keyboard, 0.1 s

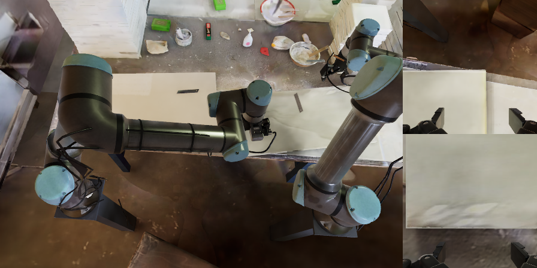R 622 1018 777, 0 100 0, -99 0 -12, 87. L 189 961 458, 3 100 2, -99 4 -10, 88. Camera 1064, 1 90 43, 100 -1 0

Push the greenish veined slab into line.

L> d3 f6 s8
